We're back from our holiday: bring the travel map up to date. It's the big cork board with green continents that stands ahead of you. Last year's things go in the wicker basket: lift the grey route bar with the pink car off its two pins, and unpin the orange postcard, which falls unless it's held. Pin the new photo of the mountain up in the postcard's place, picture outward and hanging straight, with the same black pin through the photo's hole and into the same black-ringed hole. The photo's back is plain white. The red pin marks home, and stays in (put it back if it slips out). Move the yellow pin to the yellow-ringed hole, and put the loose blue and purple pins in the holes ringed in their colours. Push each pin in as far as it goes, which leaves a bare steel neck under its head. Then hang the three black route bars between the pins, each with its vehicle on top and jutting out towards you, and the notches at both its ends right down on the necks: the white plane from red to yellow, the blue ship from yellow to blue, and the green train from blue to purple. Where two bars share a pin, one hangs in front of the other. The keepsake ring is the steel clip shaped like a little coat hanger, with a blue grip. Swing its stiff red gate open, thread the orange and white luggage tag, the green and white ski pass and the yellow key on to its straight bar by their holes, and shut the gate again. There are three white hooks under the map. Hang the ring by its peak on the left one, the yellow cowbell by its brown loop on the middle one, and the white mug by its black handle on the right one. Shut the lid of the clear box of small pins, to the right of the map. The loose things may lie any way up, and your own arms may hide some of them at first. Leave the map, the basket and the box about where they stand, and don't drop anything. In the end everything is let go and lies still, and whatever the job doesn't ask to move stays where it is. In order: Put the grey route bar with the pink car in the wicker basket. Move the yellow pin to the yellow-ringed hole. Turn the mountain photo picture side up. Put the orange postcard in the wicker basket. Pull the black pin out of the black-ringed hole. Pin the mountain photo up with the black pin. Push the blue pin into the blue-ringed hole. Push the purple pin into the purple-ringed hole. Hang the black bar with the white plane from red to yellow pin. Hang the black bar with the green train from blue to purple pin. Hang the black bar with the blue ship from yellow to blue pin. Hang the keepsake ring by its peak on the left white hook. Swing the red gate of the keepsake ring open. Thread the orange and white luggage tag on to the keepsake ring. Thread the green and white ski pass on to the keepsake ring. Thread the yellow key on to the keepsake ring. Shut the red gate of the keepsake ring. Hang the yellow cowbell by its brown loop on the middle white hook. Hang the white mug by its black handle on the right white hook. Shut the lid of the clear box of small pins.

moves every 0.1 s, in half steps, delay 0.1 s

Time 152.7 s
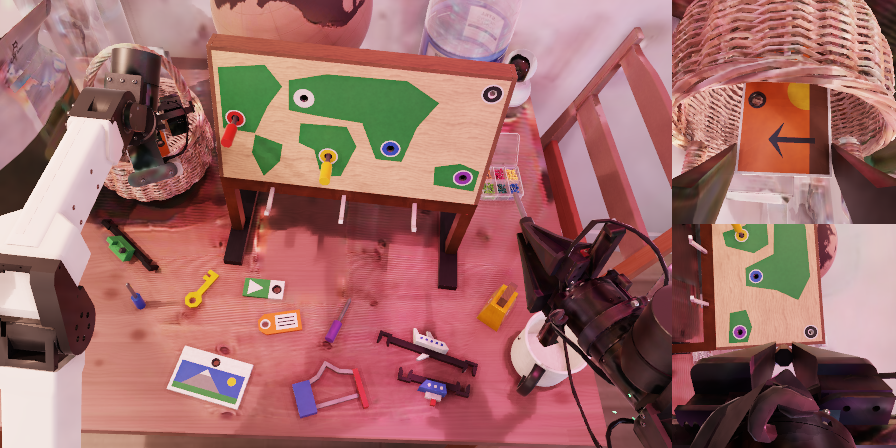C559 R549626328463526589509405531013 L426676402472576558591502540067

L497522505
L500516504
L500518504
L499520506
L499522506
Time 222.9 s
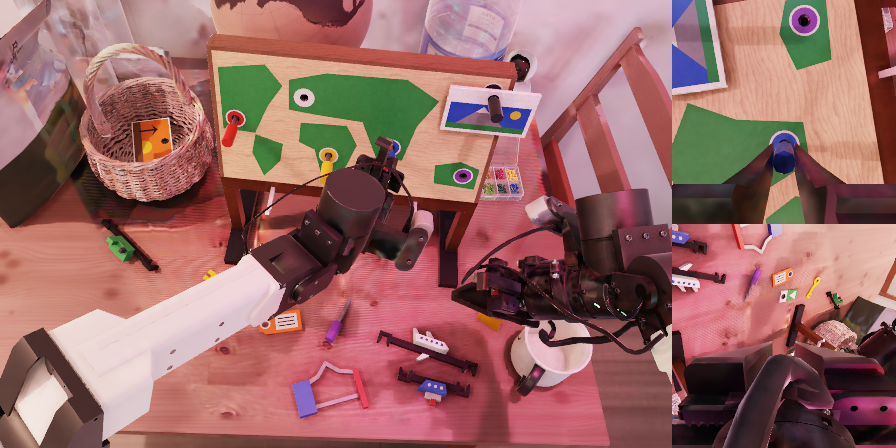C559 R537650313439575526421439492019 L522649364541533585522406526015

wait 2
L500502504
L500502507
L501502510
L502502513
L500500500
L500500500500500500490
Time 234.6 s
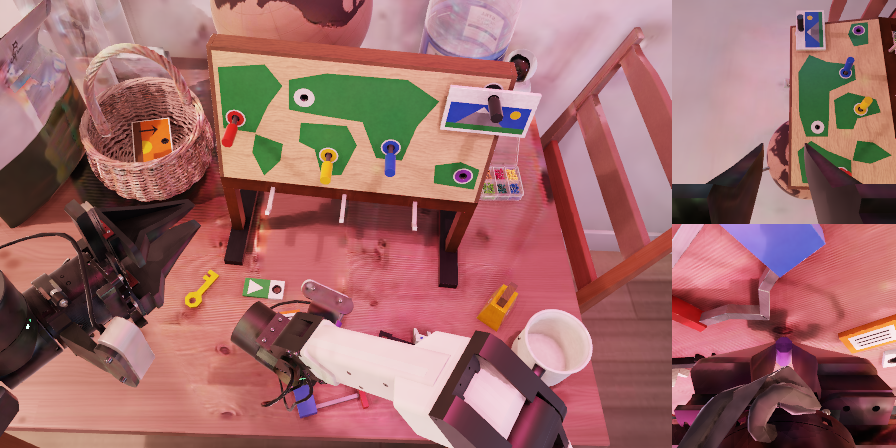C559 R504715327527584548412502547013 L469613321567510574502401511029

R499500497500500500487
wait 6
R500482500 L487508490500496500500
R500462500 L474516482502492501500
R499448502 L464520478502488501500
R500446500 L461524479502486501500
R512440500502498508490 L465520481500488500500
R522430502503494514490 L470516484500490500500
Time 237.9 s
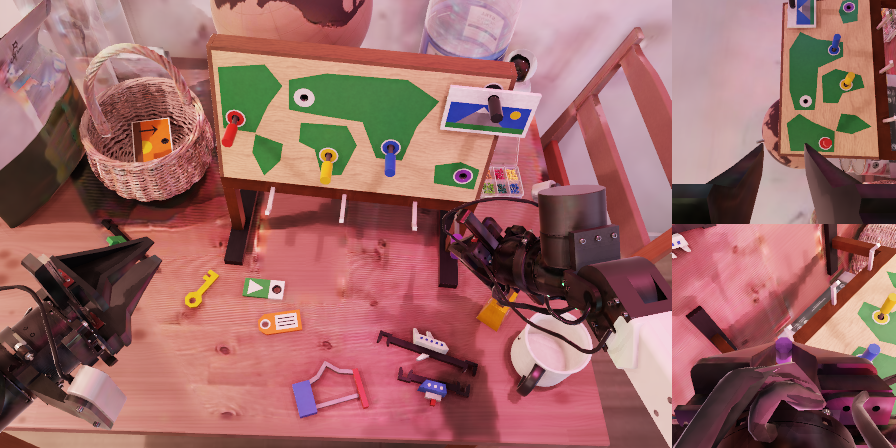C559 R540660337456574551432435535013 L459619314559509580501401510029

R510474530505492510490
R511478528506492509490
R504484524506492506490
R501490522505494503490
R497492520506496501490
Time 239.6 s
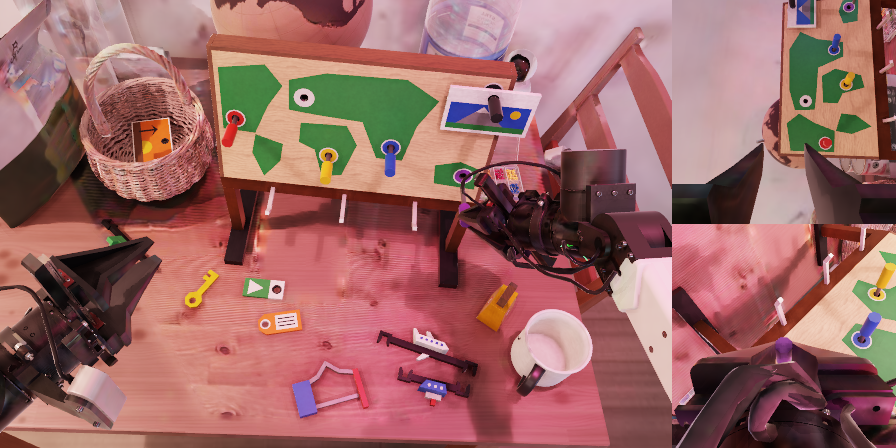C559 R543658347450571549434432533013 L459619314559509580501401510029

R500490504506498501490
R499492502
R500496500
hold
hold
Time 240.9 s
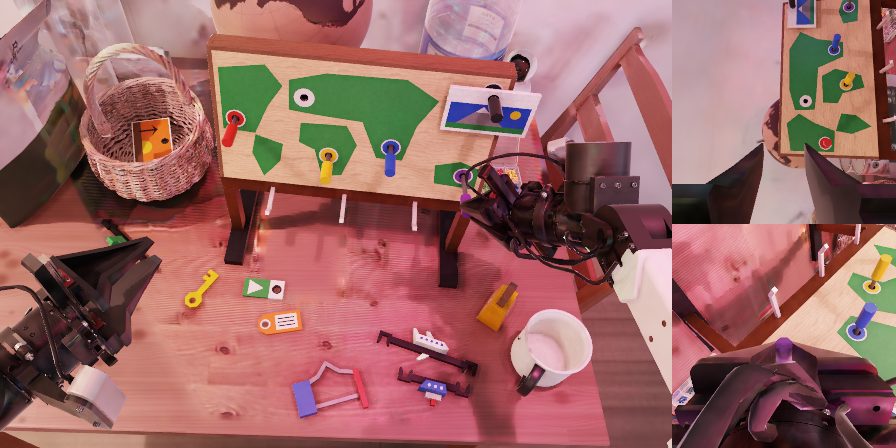C559 R544657350449570550435430530013 L459619314559509580501401510029

R501502514
R500502512
R502504513
R501504514
R502504513
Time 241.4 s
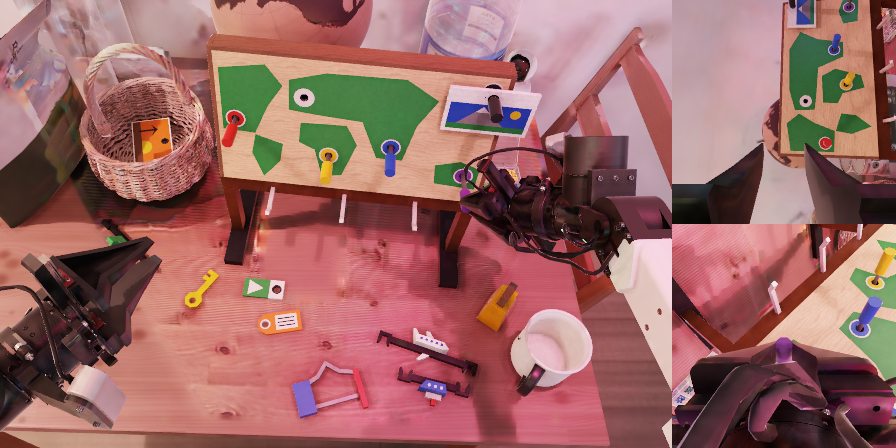C559 R544658353449570550435430530013 L459619314559509580501401510029

R501504514
R501504514
R500504512
R502502513
R501504517
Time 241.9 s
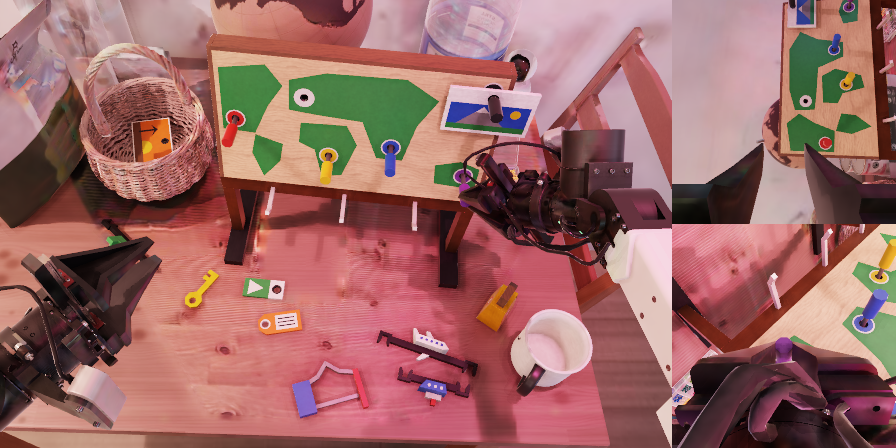C559 R544659355449570550435430530013 L459619314559509580501401510029

R502504513
R500502507
R500500500
hold
hold
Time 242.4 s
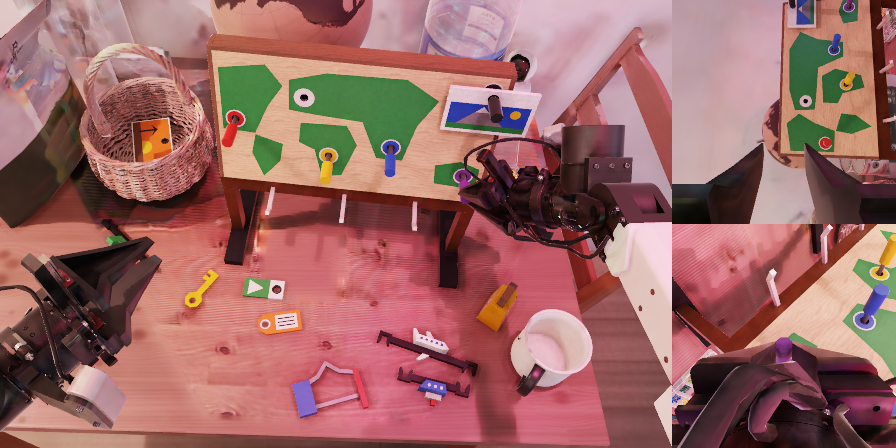C559 R544659356448570550435430530013 L459619314559509580501401510029

hold
R500502504
R500502507
R501502510
R502504513
R500500500
R500500500500500500490
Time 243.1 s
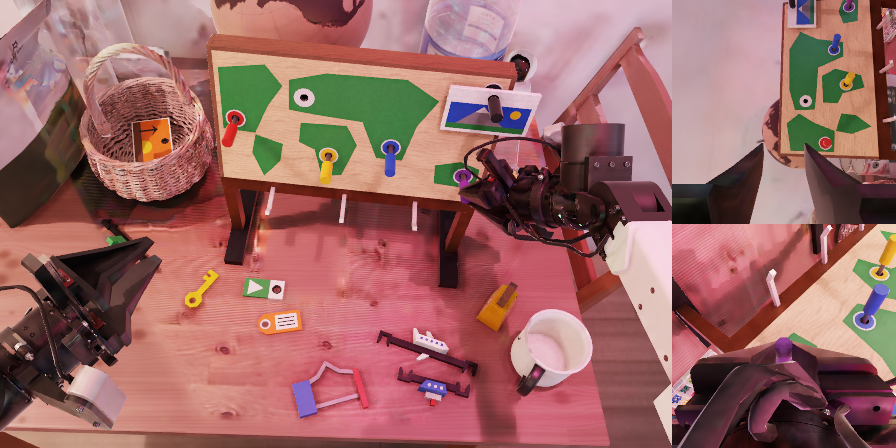C559 R544659356448570549435430531013 L459619314559509580501401510029

hold
hold
hold
R500500500500500500516 L482518503499490502500
R500502500500500500516 L462536505499482502500
R500500500500500500513 L445550509499474502500
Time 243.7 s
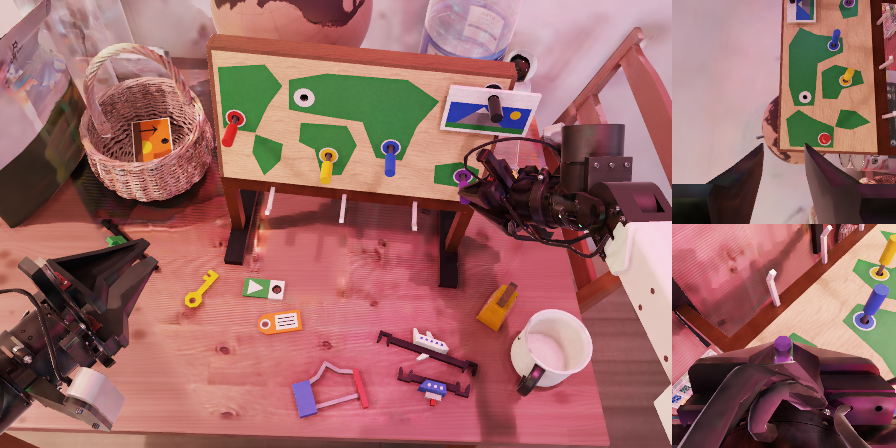C559 R544659356448570550435430530020 L457620314556509582501401511029

L443550510499472502500
L444548508499474502500
R507494492 L442548507499474502500
R514484488 L442550507502474501500
R518478483 L444548508502474501500
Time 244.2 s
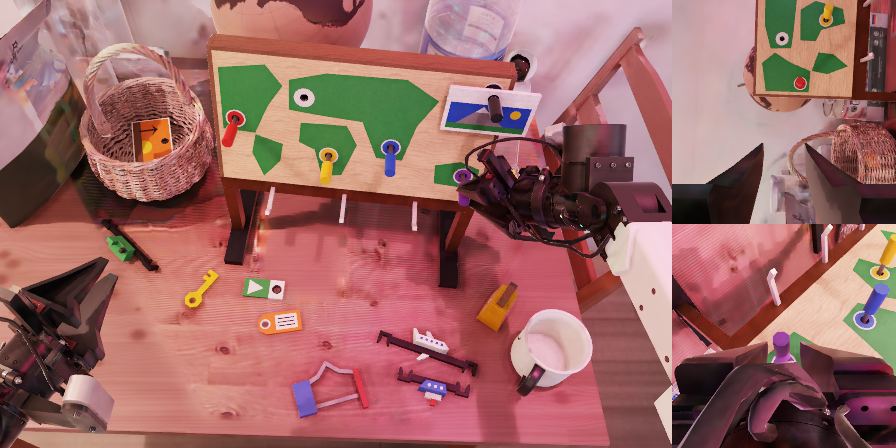C559 R545658356448570550435430531028 L443633315536511592499401512029

R519474476 L444546508502472501500
R521472473 L442546507501472503500
R515480479 L460530504502480501500
R510492476493506500500 L467524504502486501500
R511498470487514502500 L467526504502486501500
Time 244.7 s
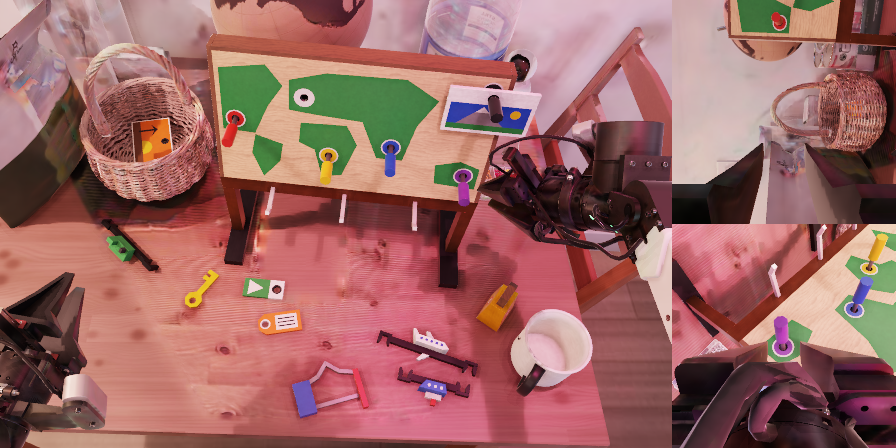C559 R549653352449570550435430531028 L431644316516512598498401512029

R511508462479526499500 L480520502500490500500
R509516461475532499500 L495504501
R504526463473536498500
R503528464472538500500
R499532467472538500500
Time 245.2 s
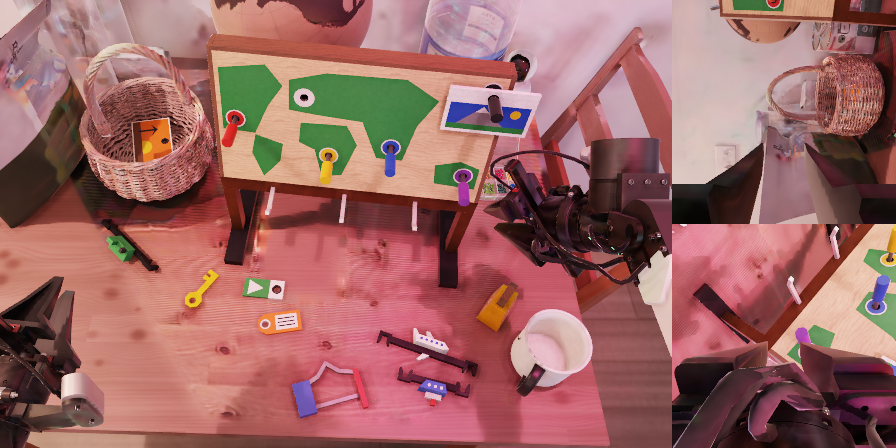C559 R551655344460578548443437553028 L428646317511512599497401512029

R498534468472538500500
R494536471473540498505
R494538471473540498505
R496540472473540498500
R496542472473540498500
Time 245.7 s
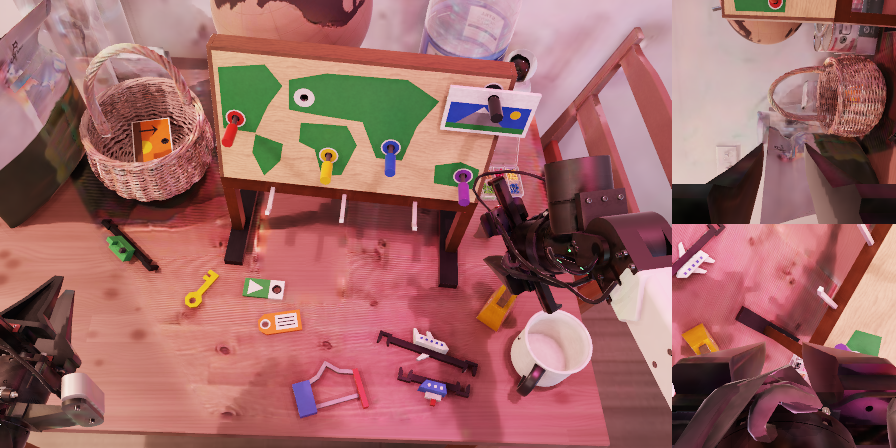C559 R548662339473587541460451578032 L428646317511511599497401512029

R493546473473540498500
R493548473473542498500
R492550474472542497500
R492552474472540497500
R493554473472540497500
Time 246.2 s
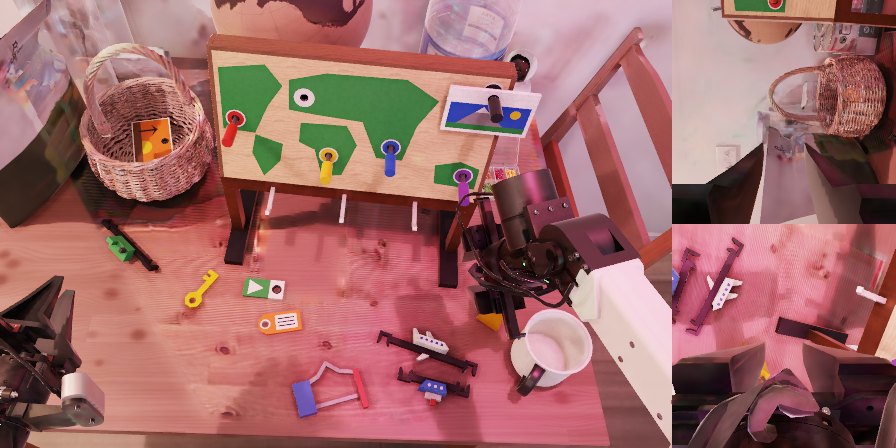C559 R545672334484594529485469594032 L428646317511512599497401512029

R492556471474540496500
R493560470473540495505
R492562471473542495505
R493564473473540495500
R493560473474536496500
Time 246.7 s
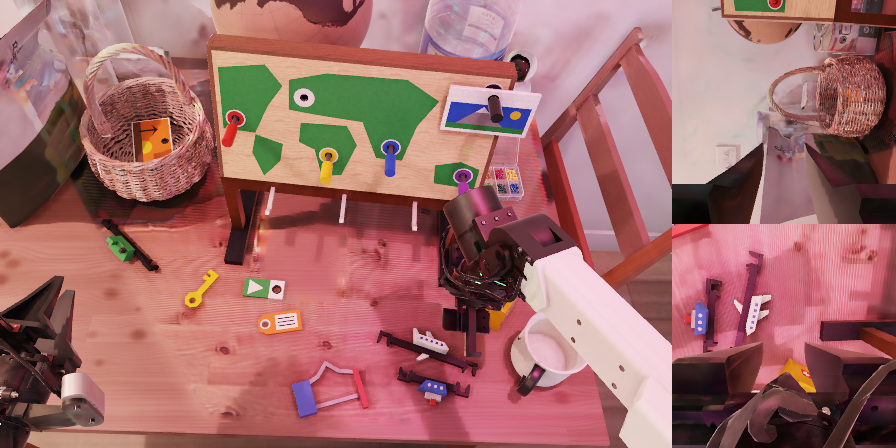C559 R542686330492599513512488599036 L428646317511512599497401512029

R499540478483524497500
R499534483488520497500
R498534485488518497500
R499536483488516497500
R500528484489512498500
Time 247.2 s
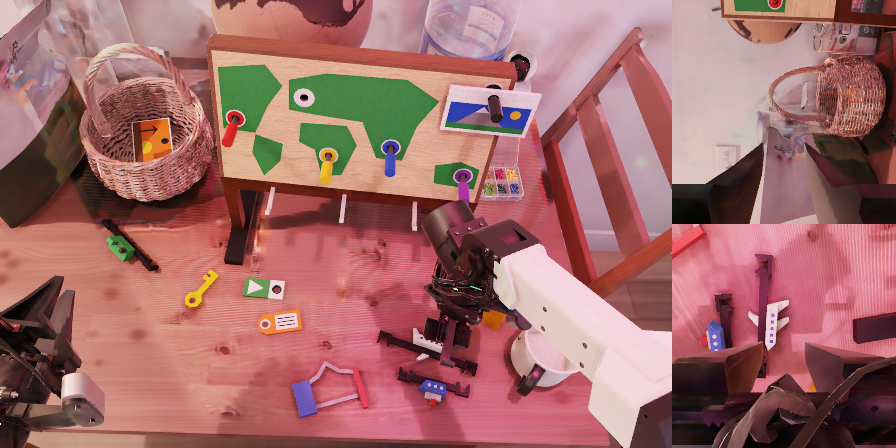C559 R541696327494600504528498596036 L428646317511512599497401512029

R501522487492510498500
R501520487492508498500
R502520485492506498500
R504520486492506498500
R503520488492506498500
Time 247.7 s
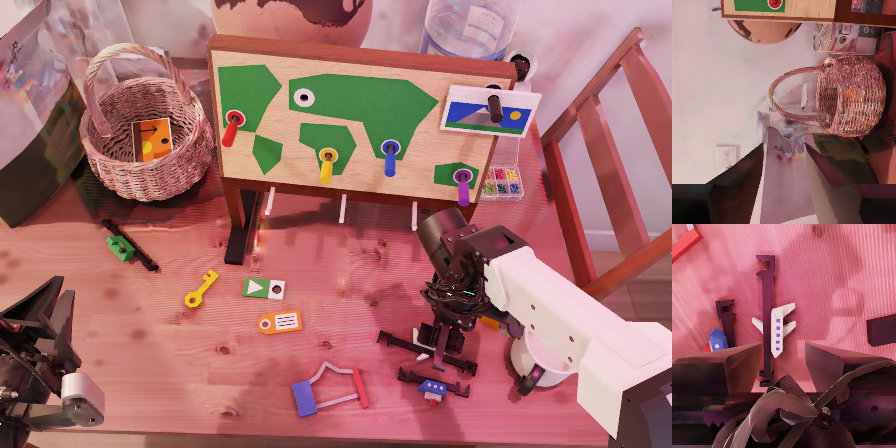C559 R540700326494600501533501594036 L428646317511512599497401512029

R503518488492506498500
R503512488495504497500
R505506489495502497500
R505504489495502497500
R506504490495502497500
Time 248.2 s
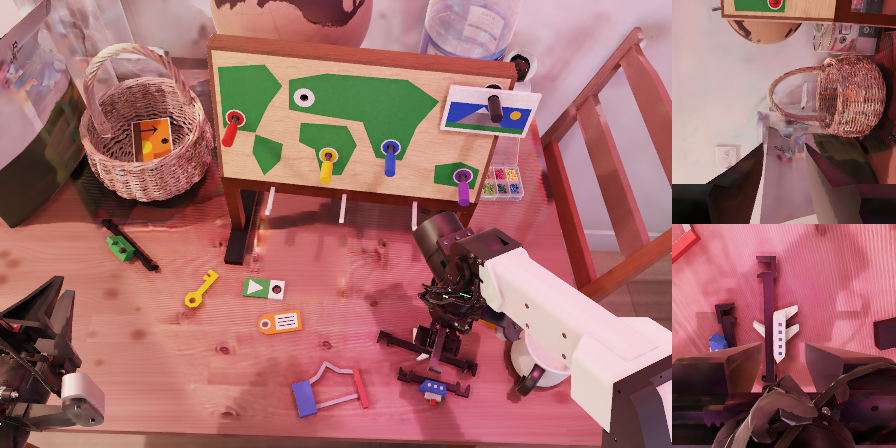C559 R540702326494600500535502594036 L428646317511512599497401512029

R506504490495502497500
R506504490495502497500
R506502490495502497500
R506502490495502497500
R505502491
R505502491
R505502491
R505502491
R505502491
R505502491
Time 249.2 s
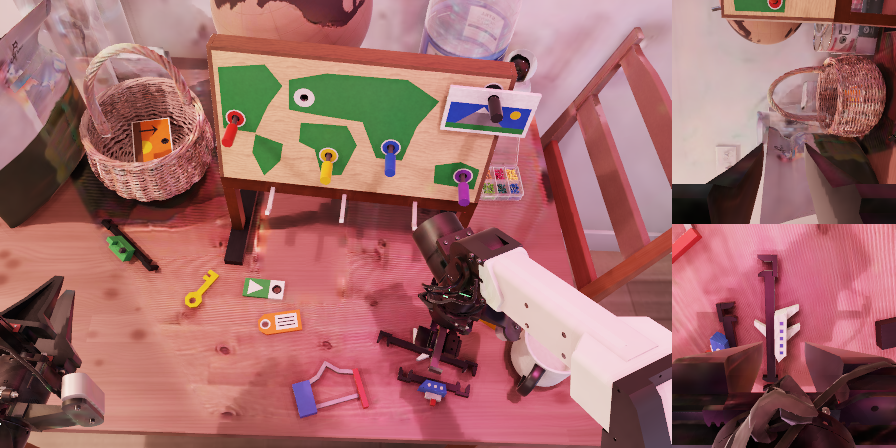C559 R540702326495600499535503594036 L428646317511512599497401512029

R504502493
R502502497
hold
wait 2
R501514498
R501526498
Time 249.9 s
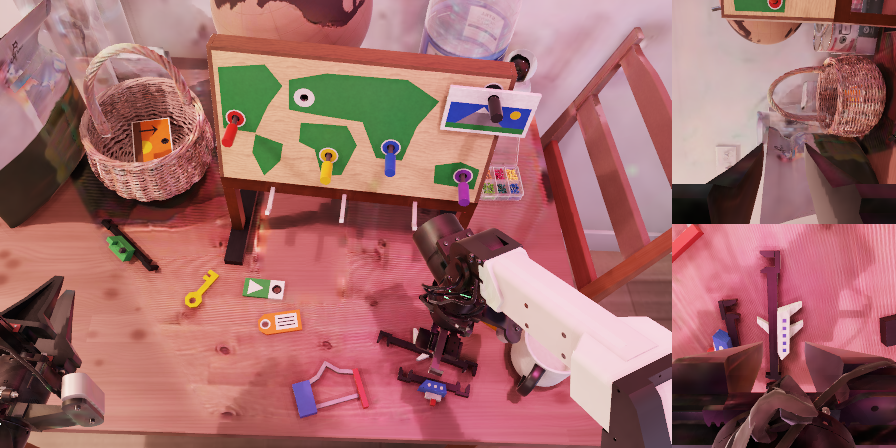C559 R540703325496600497535504593036 L428646317511512599497401512029

R499520502
R498516503
R498516503
R498518503
R498510503
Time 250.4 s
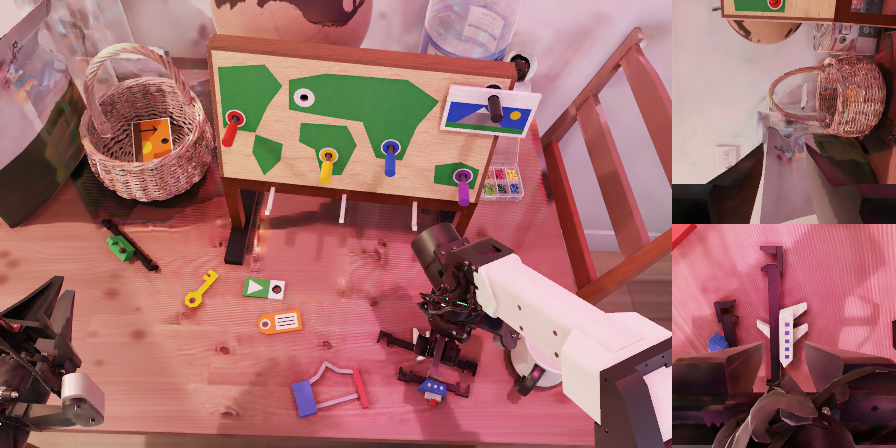C559 R541708324496600497536505593036 L428646317511512599497401512029

R498510503
R498514503
R498516503
R498514503
R498508503
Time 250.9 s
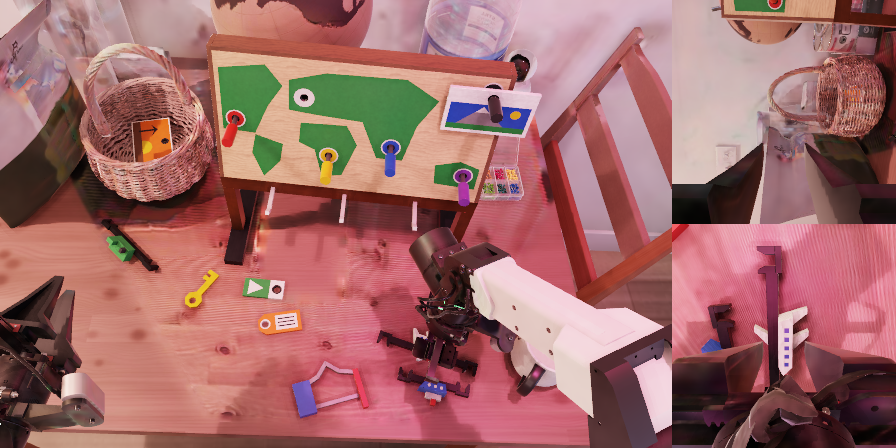C559 R541711324496600497536504593036 L428646317511512599497401512029

R499504502
hold
hold
hold
R499500502503500499463
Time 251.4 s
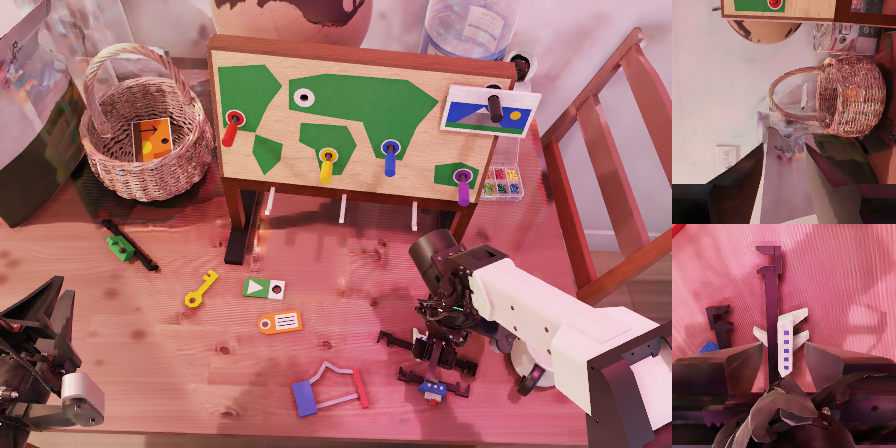C559 R540711324496600497536504593036 L428646317511512599497401512029

R499500502501500498463
R499500502500500500477
R499498502500500500488
R499498502500500500488
R499498502500500500488
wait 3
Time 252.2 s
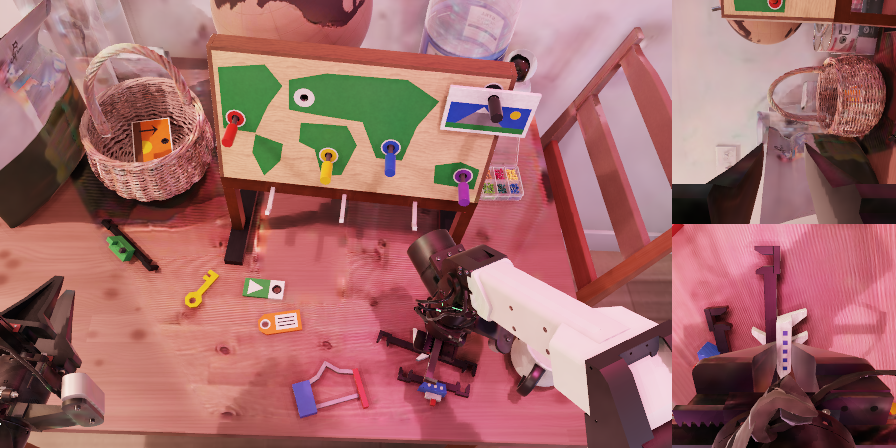C559 R540712325497600497536504593011 L428646317511512599497401512029

hold
R500480500
R500462500
R498450499
R497446498502500501490
R484436507512502500490
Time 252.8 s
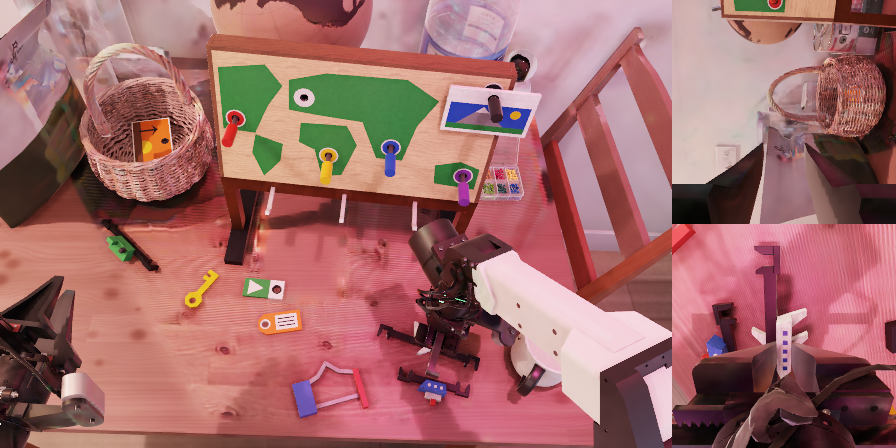C559 R540705325496600498535503593011 L428646317511512599497401512029

R472426516522502499490
R454412526533502499490
R446406528539504498490
R441410532543506498490
R443416533543506498490
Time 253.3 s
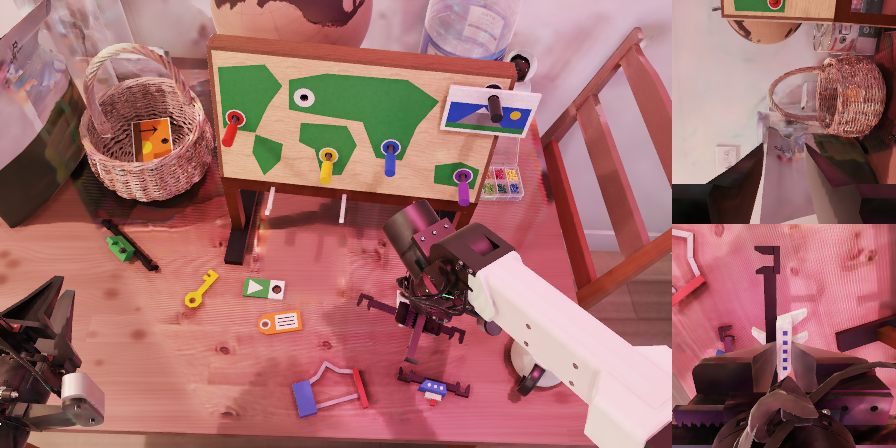C559 R530685330497598520536482592012 L428646317511512599497401512029

R443420536543506498490
R442420537546506498490
R441424539548506499490
R440430541548506499490
R441430544547504500490
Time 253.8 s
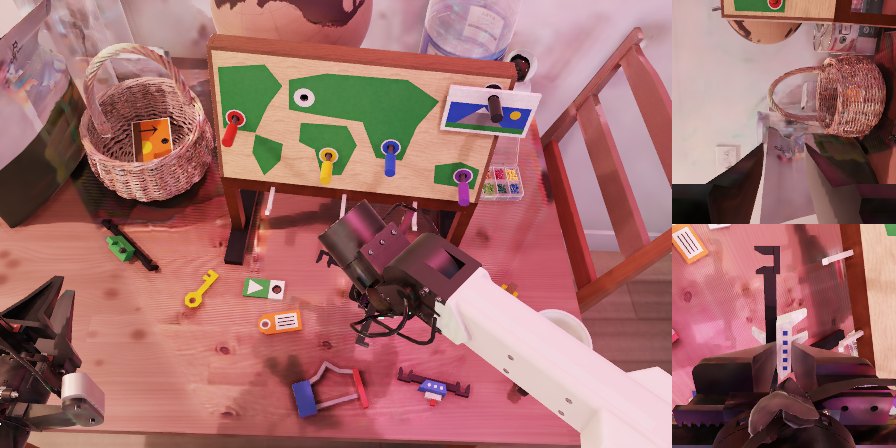C559 R515667338500585552537452579012 L428646317511512599497401512029

R440430545548504499490
R440430548548506499490
R440430548548506499490
R443430552548504499490
R443430555548504499490
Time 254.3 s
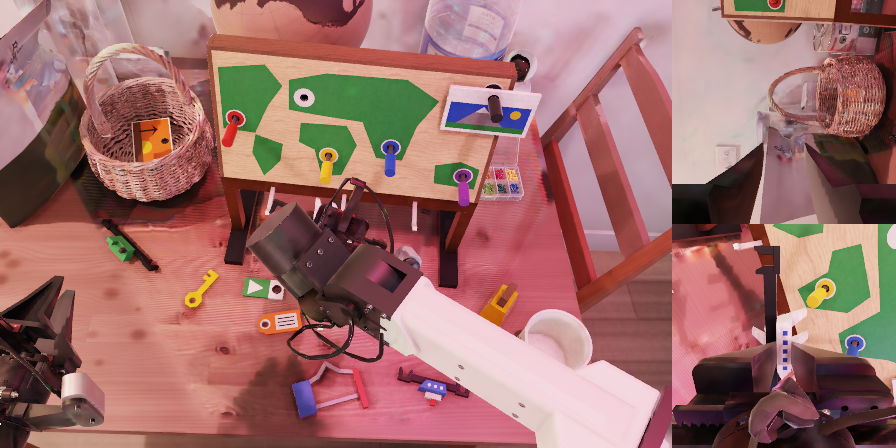C559 R500652347503562578537427557012 L428646317511512599497401512029

R448436559545504499490
R450440559543504498490
R460448558536504498490
R469454551531502500490
R484466535521502501490
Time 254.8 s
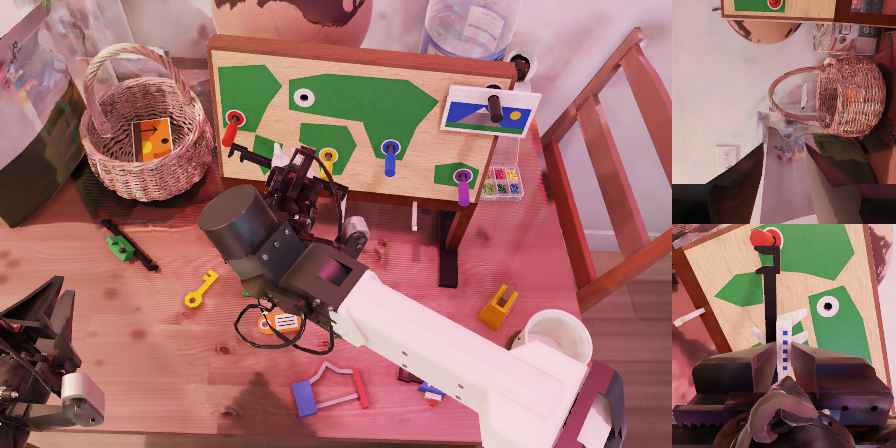C559 R488640360505536593537413532012 L428646317511512599497401512029

R495476532514502499490
R498484534510502499490
R500488528506502501490
R501494522
R499496521
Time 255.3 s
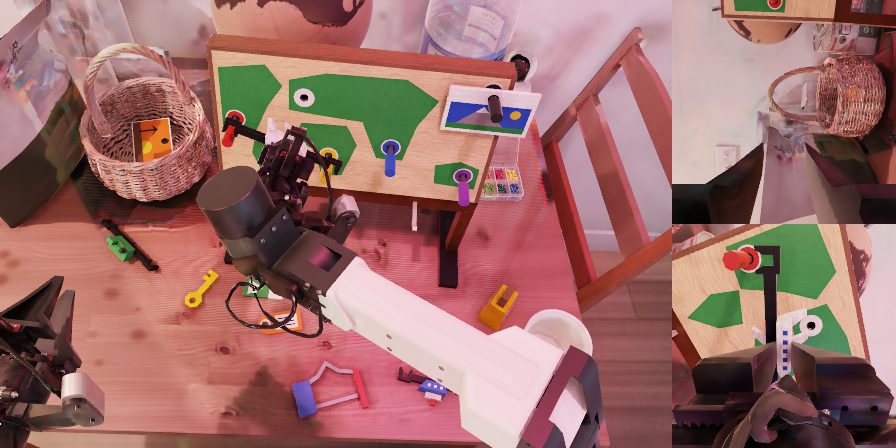C559 R487637366506530595537410525012 L428646317511512599497401512029

R498498522
R498496515
R499494513
R499494518
R499494521
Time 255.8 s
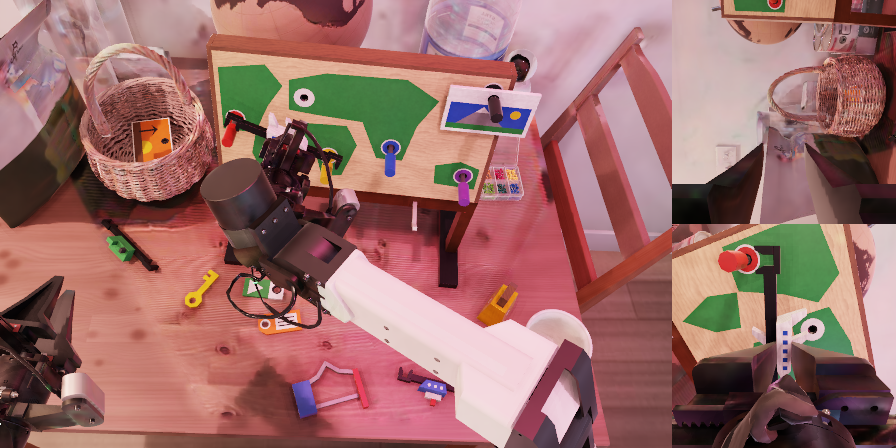C559 R487638369506530595536410526012 L428646317511512599497401512029

R499496521
R499494513
R498492508
R497490505
R497492505
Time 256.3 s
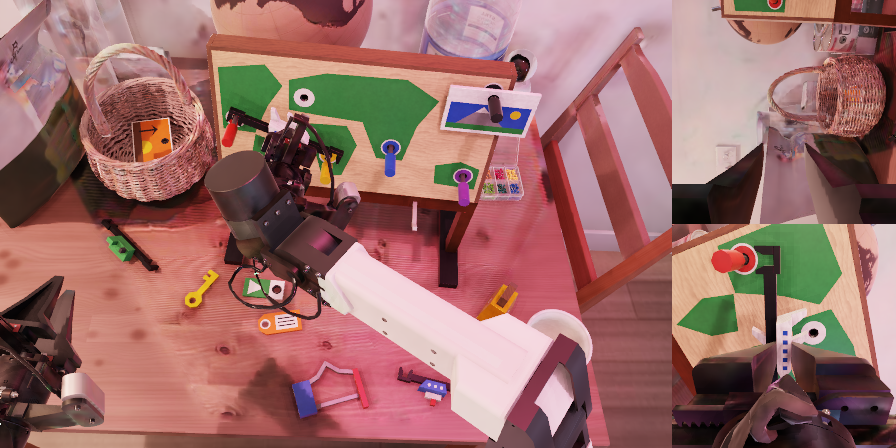C559 R487639372507530595537411526012 L428646317511512599497401512029

R498494503
R498494503
R497494505
R497492505
R498492503
R498492503
R498492503
R498492503
R498492503
R498492503
R498494503
R501496503
hold
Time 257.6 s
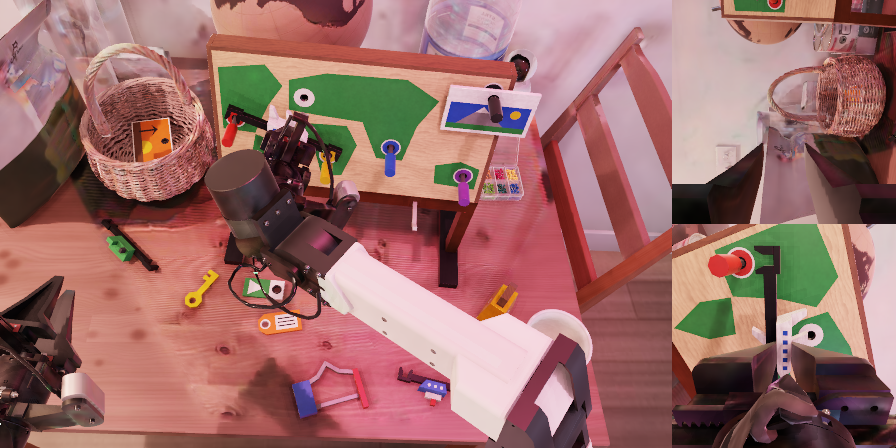C559 R487638372506529596537410525012 L428646317511512599497401512029

hold
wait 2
R500502504502498501490
R499506506
R498504508503498502490
R498504508
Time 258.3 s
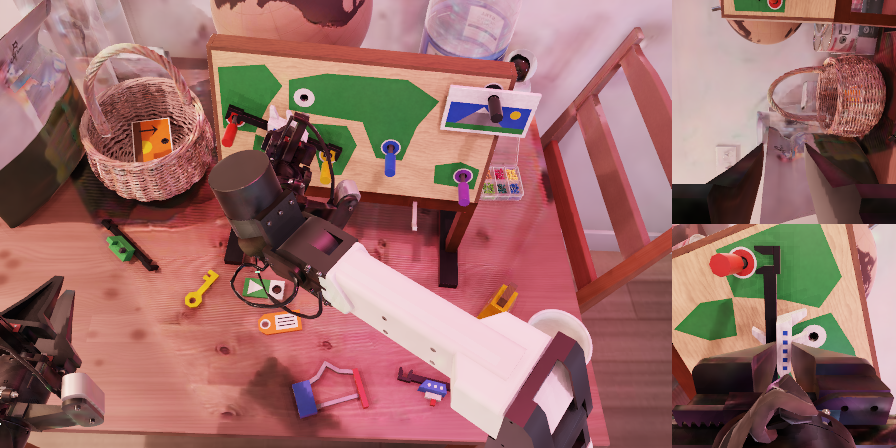C559 R487639373505528596537410525012 L428646317511512599497401512029

R498506508502496501490
R497508510
R497510510502496501490
R497510510
R495512511
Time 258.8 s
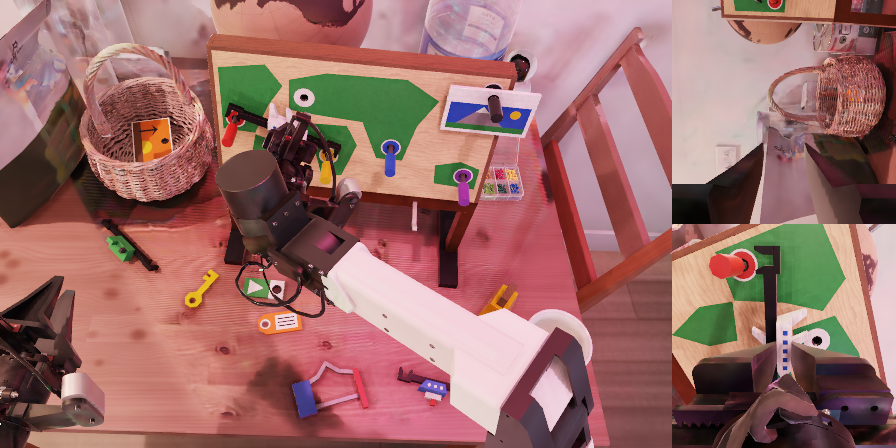C559 R486640375503527596538410524012 L428646317511512599497401512029

R497512512
R497510512
R498506515
R500504516
R500504516
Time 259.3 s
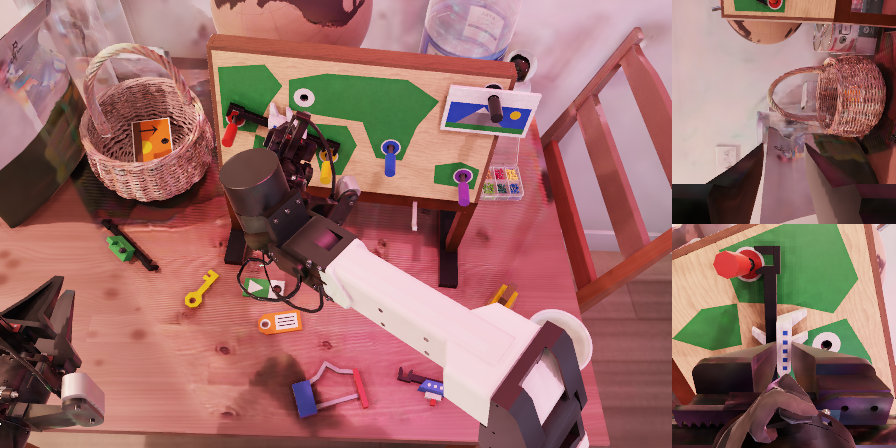C559 R486642377503527596537410524012 L428646317511512599497401512029

R500500500
R500500500500500500490
hold
hold
R498504499
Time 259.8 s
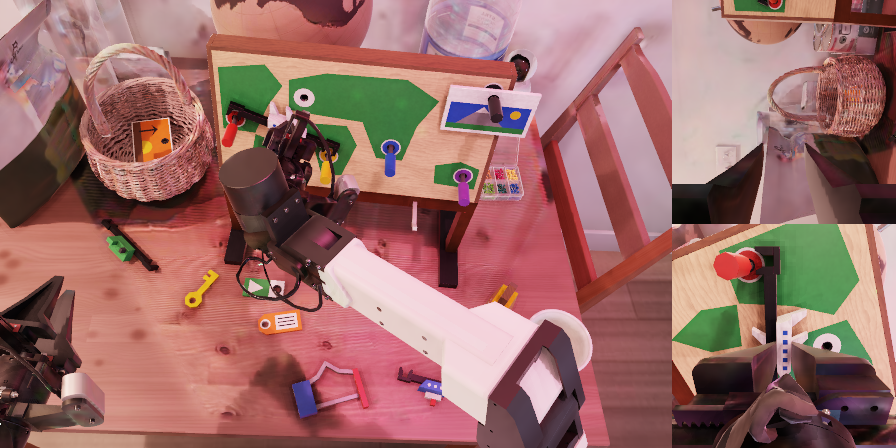C559 R486642378503526596537410524012 L428646317511512599497401512029

R496508495
R494512494
R491516495
R495512497
R495512497
R493514496
